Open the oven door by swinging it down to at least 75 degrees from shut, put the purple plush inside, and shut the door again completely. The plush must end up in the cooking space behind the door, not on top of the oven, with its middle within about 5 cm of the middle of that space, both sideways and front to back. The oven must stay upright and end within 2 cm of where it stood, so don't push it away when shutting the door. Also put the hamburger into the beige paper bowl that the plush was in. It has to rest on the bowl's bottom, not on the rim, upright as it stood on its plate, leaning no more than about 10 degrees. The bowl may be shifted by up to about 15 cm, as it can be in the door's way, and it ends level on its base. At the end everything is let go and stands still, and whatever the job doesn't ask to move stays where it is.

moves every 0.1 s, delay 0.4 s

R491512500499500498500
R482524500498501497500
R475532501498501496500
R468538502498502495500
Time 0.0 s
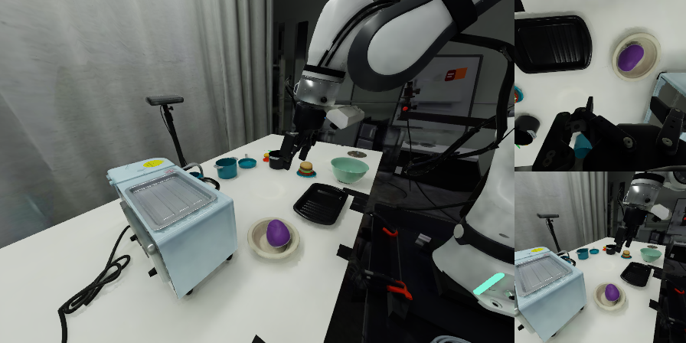C527 R522557359482598509433494426088e632446309

R465541504498502495500
R465540506498502495500
R464540507497502495500
R464540508497502494500
R465538508498502495500
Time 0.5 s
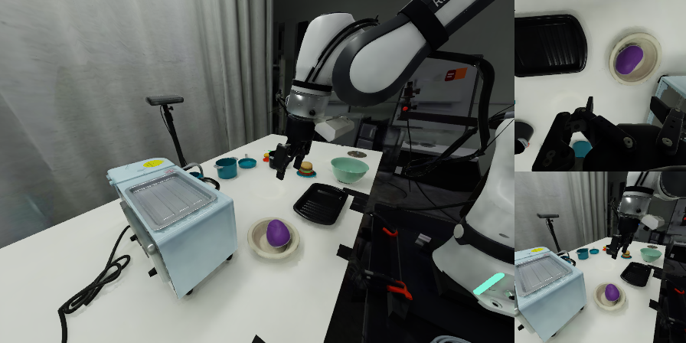C527 R515568358486599506432495427088e620446316

R465539508498502495500
R464541507498502495500
R465539506498502495500
R466541505498502495500
R468542503498502495500
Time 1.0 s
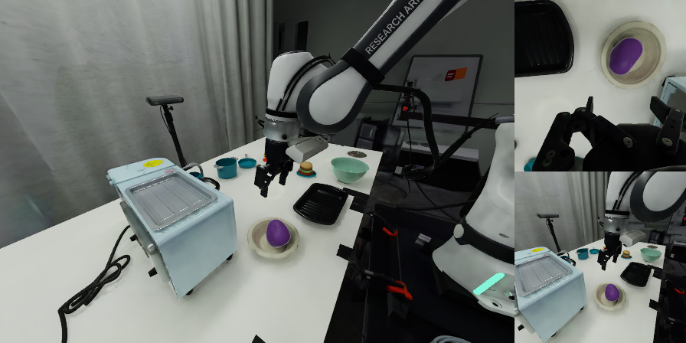C527 R505580358492600503431497428088e604450325

R473536502499501496500
R479534501499501496500
R485530501500501497500
R489526502
R492518503
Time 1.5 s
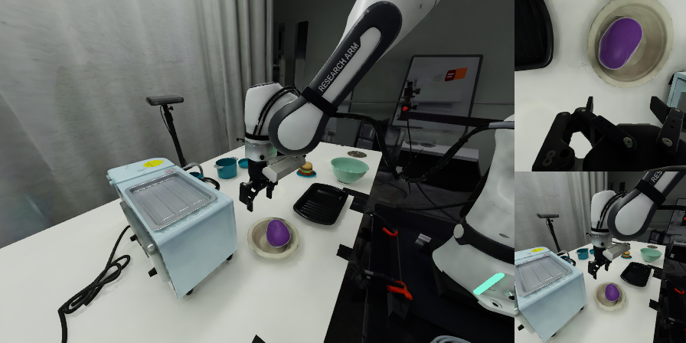C527 R495595359497600499430498429088e589457334

R494516503
R495514503
R496513503
R496513503
R497512503
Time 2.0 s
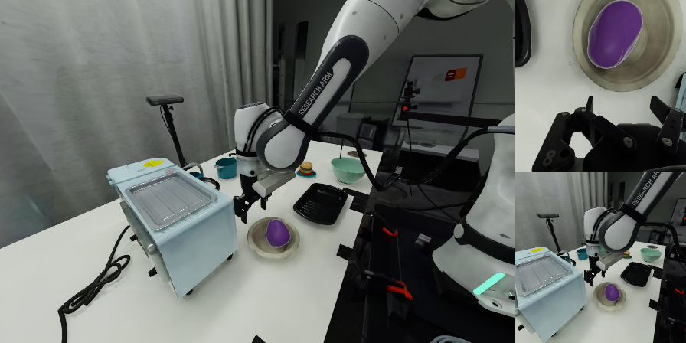C527 R492604358500600498429498429088e581463338

R497512503
R497512503
R497509503
R497506503
R497504503
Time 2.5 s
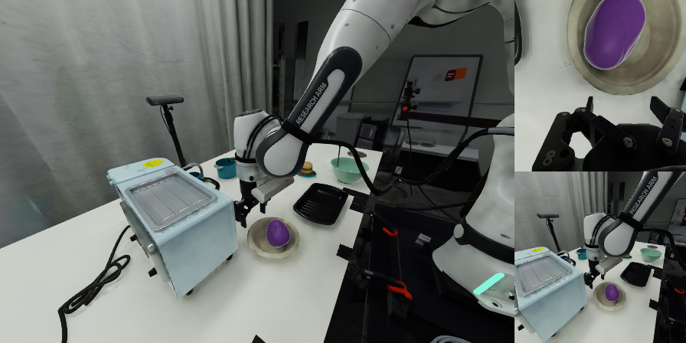C527 R492608358500600498429498429088e579465339

R497502504
R498502503
R499501502
hold
hold
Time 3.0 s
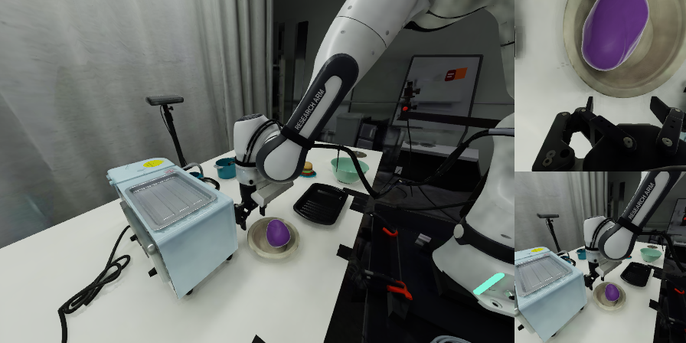C527 R491610358500600498429499429088e577466339

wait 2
R506503494
R511505489
R516505483
R522503480
R519500485
R520496487
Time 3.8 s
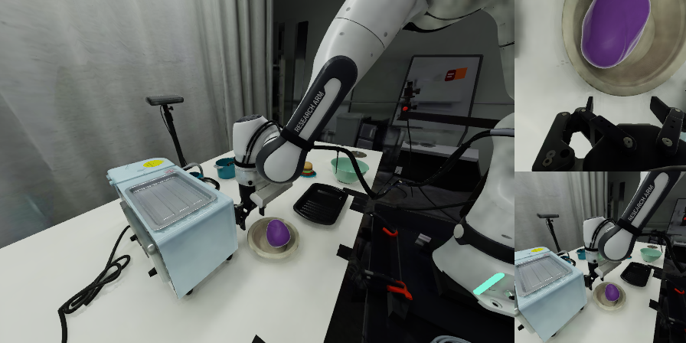C527 R491611357500600499429499430088e577467338

R520493488
R521492488
R518491491
R517491491
R516492492
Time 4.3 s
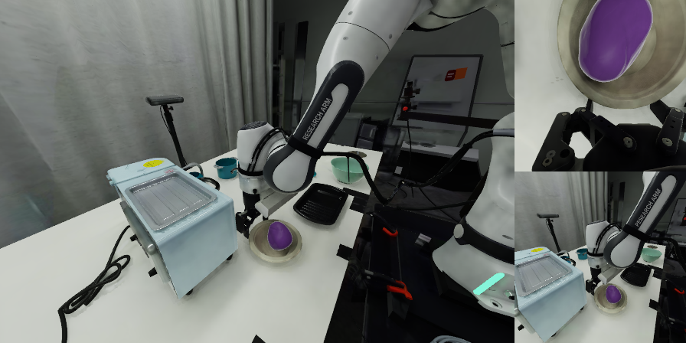C527 R494613353500600499429499430088e577466337

R517492492
R517493491
R517493491
R515492492
R513492494
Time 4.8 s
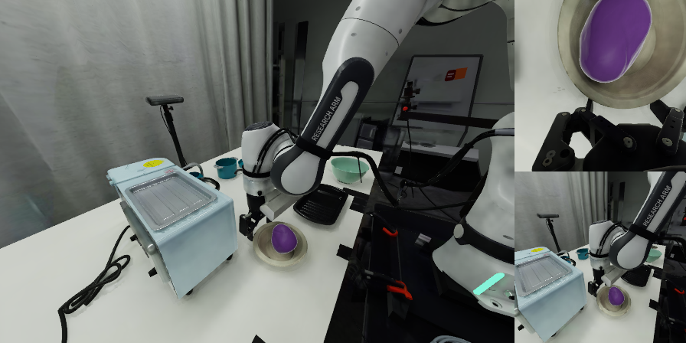C527 R498613350500600499429499430088e579464336

R511492496
R510492497
R510493498
R508494498
R506495499
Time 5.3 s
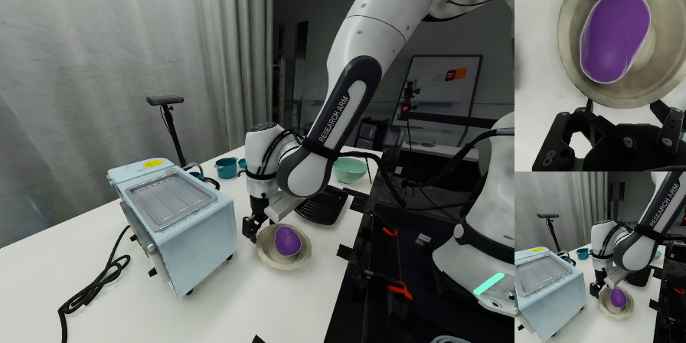C527 R500613348500600499429499430088e580463335

R503497499
hold
hold
R498502500
R498502500
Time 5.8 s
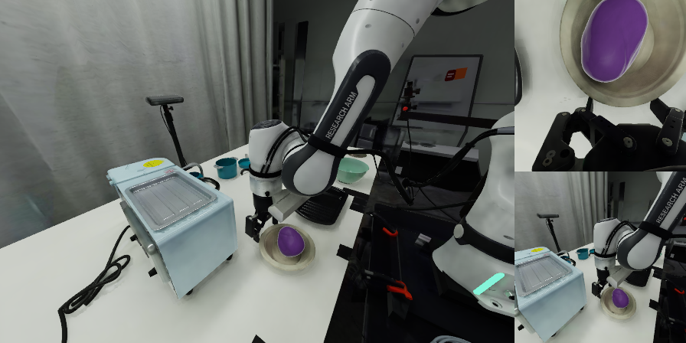C527 R502611347500600500429500430088e582462334

R498502500
R498502500
R498502500
R498502500
R498502500
R498502501
R498502501
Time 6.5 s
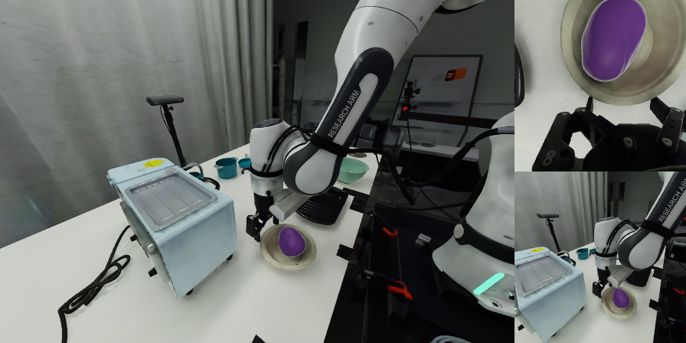C527 R502611347500600500429500429088e582461334

R498502501
R498501501
hold
hold
hold
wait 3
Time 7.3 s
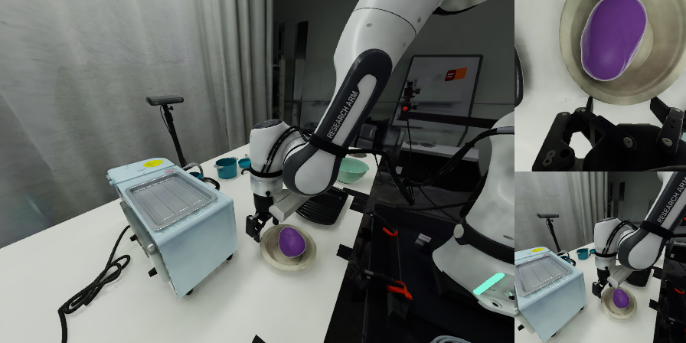C527 R502611347500600499429499430088e582462334

R495480506
R489460511
R484442515
R483429515499500499500
R482424511498499500460
R482424507497499500460
R483427504496499500460
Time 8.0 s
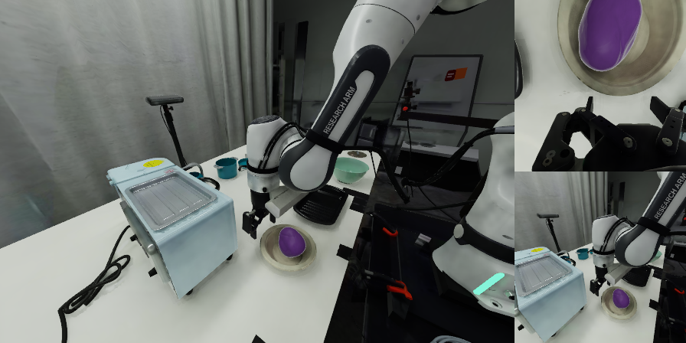C527 R497603351499600500428499430088e585460333

R483429503495499500460
R479432503495498500462
R475434503495498500471
R466441503495498501481
R458447503495498501490
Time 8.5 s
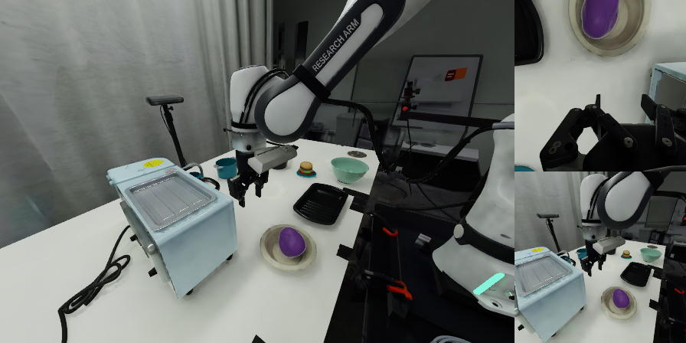C527 R488579356497600499428497431057e591455331

R460463501495498500500
R465478499495498499500
R471491497495498499500
R477497496495498499500
R482498495496498499500
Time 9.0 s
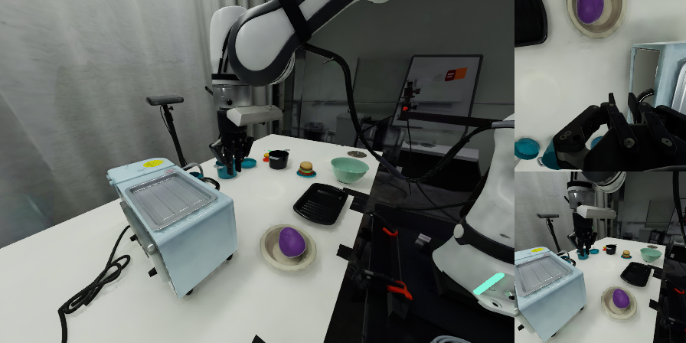C527 R476556360493600498428494431028e592455331

R486496494496498498500
R488495493496498498500
R489495492497498499500
R490495492497498499500
R491496492497498499500
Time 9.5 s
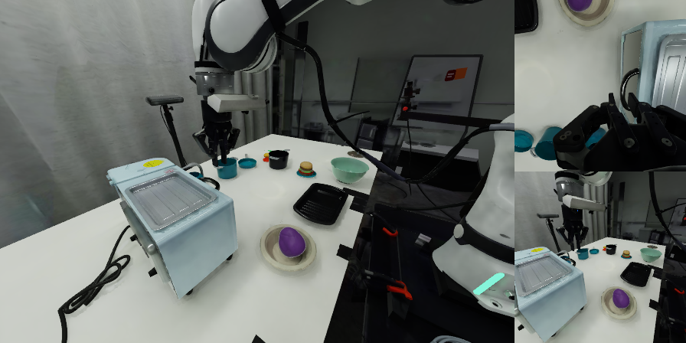C527 R467553362493600496428492431028e586459334

R494497491497498498500
R497498491497498498500
R499499491498498498500
R500500491498498498500
R500500490498498498500
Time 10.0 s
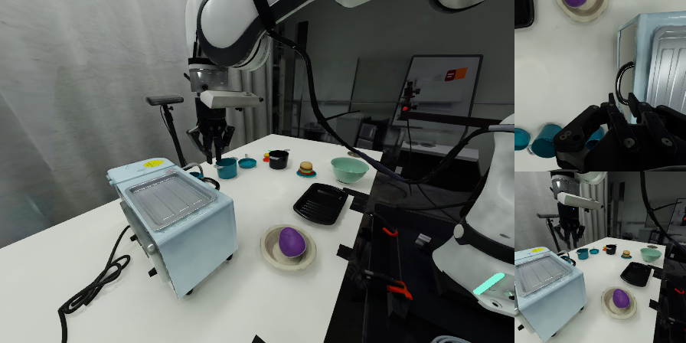C527 R464551362492600495428491431028e584460335

R500500491498498498500
R500499492
R500499495
hold
hold
